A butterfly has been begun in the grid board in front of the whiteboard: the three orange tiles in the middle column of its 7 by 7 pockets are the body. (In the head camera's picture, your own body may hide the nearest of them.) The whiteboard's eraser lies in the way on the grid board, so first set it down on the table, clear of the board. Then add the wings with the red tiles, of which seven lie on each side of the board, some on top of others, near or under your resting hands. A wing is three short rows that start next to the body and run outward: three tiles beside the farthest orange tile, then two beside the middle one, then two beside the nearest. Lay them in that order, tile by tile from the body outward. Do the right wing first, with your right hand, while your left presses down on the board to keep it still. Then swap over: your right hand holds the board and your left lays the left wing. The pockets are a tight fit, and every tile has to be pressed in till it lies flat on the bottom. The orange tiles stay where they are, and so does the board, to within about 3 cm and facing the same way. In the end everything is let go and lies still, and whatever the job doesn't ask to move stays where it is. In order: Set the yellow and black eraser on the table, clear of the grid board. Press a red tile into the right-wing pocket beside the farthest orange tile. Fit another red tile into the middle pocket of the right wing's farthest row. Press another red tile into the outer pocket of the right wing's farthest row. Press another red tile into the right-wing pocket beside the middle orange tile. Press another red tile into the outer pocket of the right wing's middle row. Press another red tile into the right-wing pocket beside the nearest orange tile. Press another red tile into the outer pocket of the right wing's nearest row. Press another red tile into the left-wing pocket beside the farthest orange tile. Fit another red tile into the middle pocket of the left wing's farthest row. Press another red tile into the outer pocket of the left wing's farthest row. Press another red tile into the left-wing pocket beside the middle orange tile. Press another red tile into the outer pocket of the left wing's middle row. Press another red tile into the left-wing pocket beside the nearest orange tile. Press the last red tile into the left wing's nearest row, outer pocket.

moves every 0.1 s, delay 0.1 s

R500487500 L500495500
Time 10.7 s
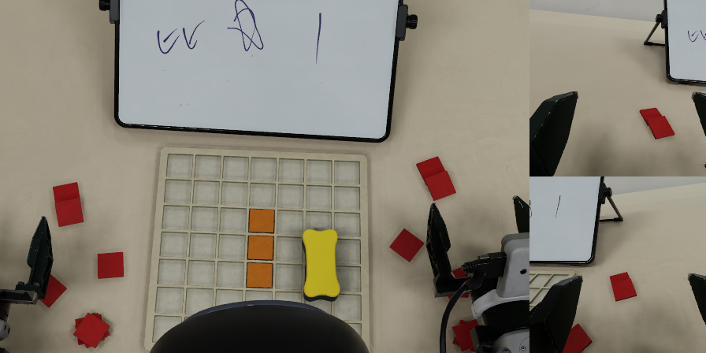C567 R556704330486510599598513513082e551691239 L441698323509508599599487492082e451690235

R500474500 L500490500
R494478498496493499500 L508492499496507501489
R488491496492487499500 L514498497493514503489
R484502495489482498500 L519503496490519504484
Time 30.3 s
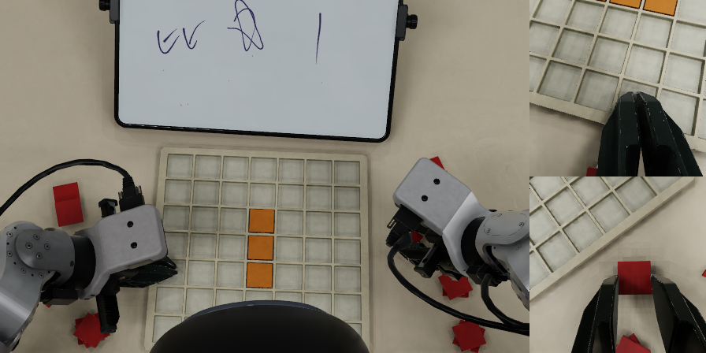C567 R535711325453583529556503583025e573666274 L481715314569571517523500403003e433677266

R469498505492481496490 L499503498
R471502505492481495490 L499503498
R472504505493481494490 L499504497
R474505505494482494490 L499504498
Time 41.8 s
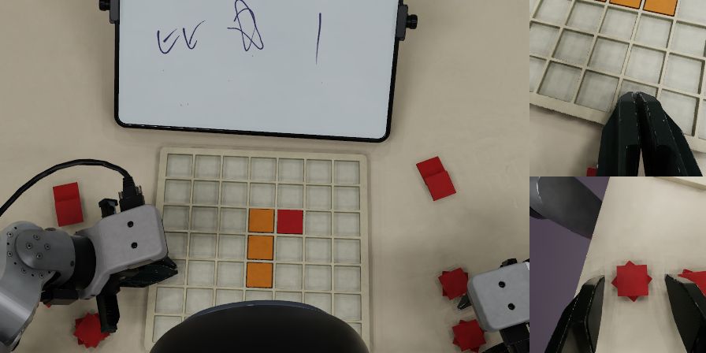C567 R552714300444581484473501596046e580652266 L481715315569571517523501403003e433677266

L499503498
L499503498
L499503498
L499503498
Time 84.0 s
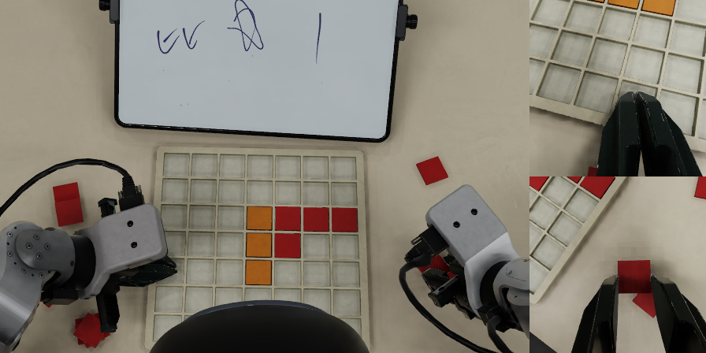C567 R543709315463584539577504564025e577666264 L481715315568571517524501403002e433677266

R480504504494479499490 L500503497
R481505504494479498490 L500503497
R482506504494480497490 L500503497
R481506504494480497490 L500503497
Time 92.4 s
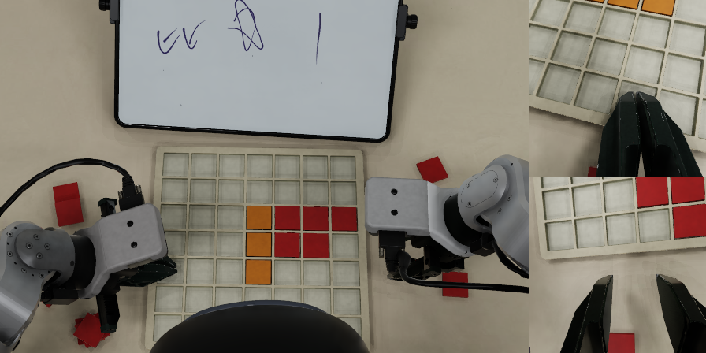C567 R537712317451587497509508599034e575656277 L481715315568571518524501403002e433677266

R524501494504500506512 L500503497
R524502493504500505507 L500503497
R520501494503500504500 L500503497
R513501496502500503500 L500503497
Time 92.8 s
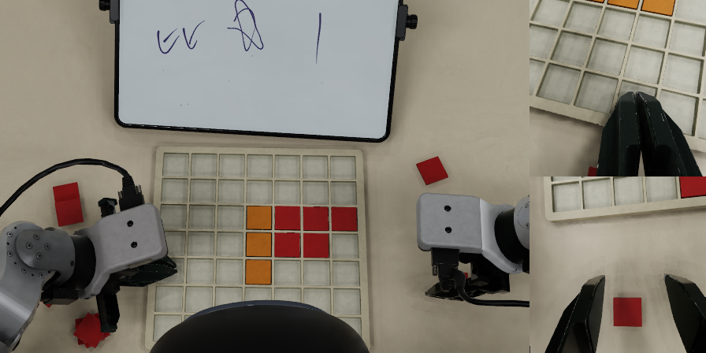C567 R545712315446584501507504600046e578654272 L481715315568571518524501403002e433677266

R511504497501501503500 L500503497
R511506496 L500503497
R511506495 L500503497
R510506495500501501500 L500503497
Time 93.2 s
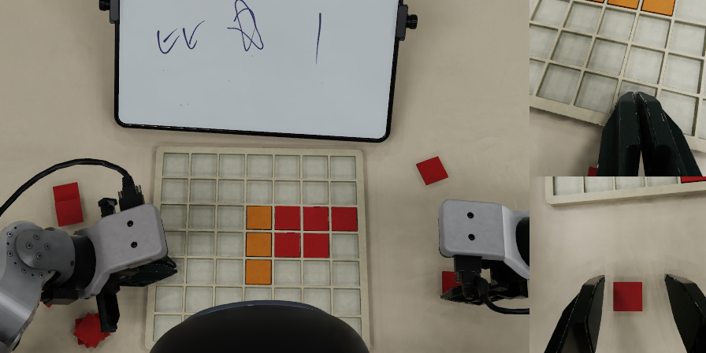C567 R548713315444583502507502600046e579654270 L481715315568571518524501403002e433677266

R509506495 L500503497
R510506496500502501500 L500503497
R510506496 L500503497
R508505496500501501500 L500503497
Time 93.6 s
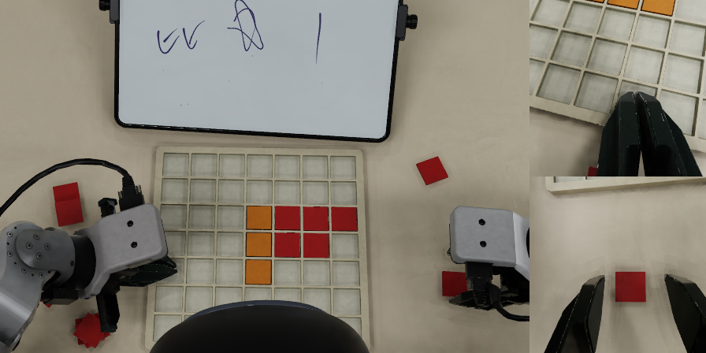C567 R550714314443582503508501600046e579654269 L481715315568571517524501403002e433677266

R505503496 L500503497
R503503496 L500503497
R502503497 L500503497
R503503497 L500503497
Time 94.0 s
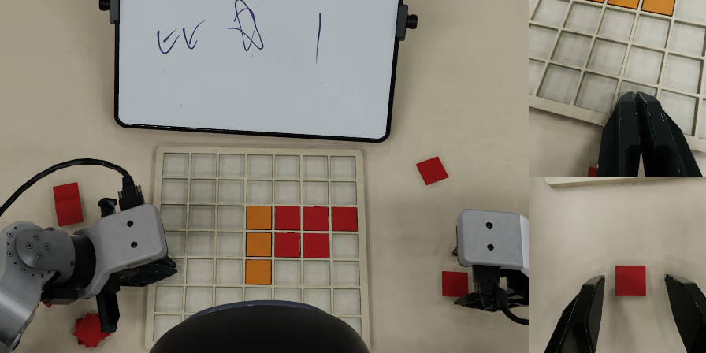C567 R551715314442581504507501600046e579655269 L481715315568571517524501403002e433677266

R503503497 L500503497
R502502497 L500503497
R501501498 L500503497
L500503497
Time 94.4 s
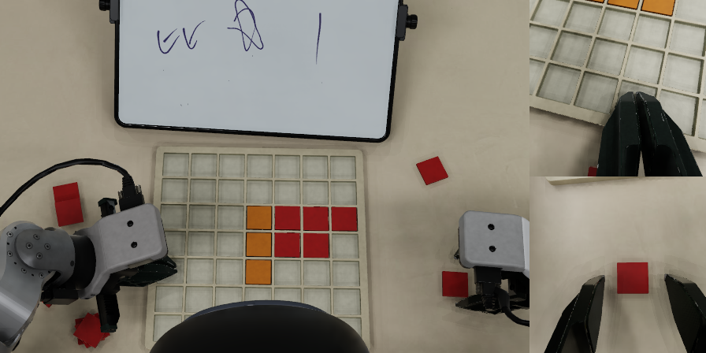C567 R551715313442581503508502600046e579655269 L481715315568571517524501403002e433677266

L500503497
L500503497
L500503497
R500503500500501500493 L500503497
R500507500500501500493 L500503497
R500506500500500500493 L500503497
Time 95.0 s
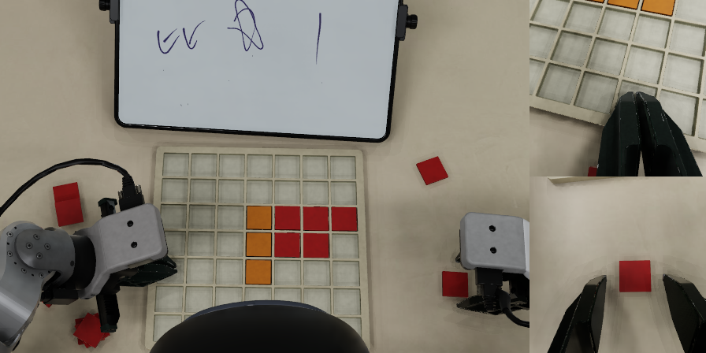C567 R551716313442581504509502600040e579655269 L481715315568571517524501403002e433677266

R500505500 L500503497
R501503499499500499495 L500503497
R500503499 L500503497
R500502499 L500503497
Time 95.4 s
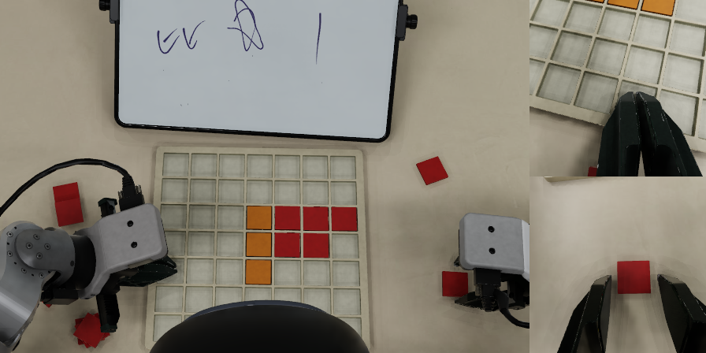C567 R552717313442581504509502600034e579656269 L481715315568571517524501403002e433677266

L500503497
L500503497
L500503497
R500500500500499500479 L500503497
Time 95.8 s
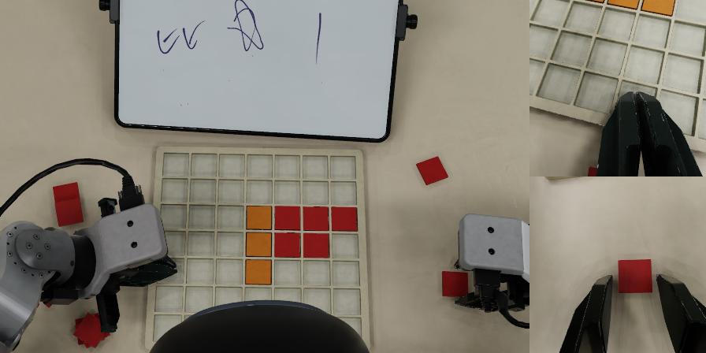C567 R552717313442582503509502600029e579656269 L481715315568571517524501403002e433677266

R500501500500500500479 L500503497
R499500500500500500489 L500503497
R499500500500500500490 L500503497
R500500499500500500490 L500503497
R500497499 L500503497
R500494499 L500503497
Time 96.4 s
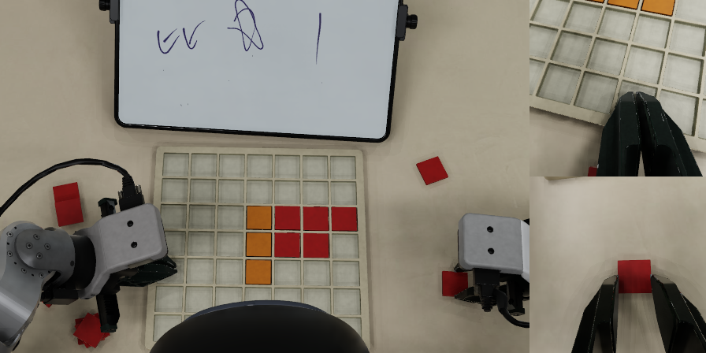C567 R552717313443582503509502600024e579655269 L481715315568571517524501403002e433677266

R489488500499500499490 L500503497
R477483502498500498490 L500503497
R465485504498499496490 L500503497
R461491504497500495490 L500503497
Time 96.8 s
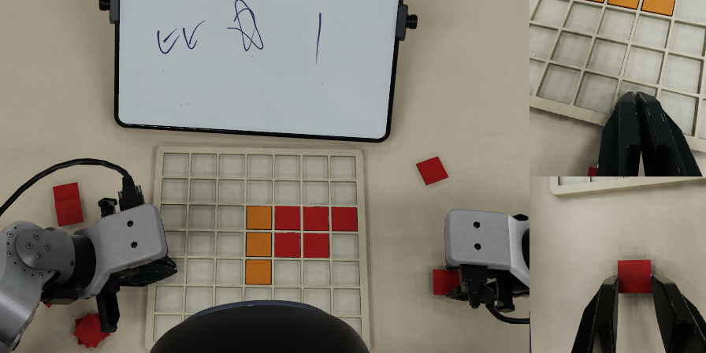C567 R543712314445584501508504600025e578654271 L481715315568571517524501403002e433677266

R460496502496500494490 L500503497
R472499500496500495490 L500503497
R473501500496500495490 L500503497
R469502502497499494490 L500503497
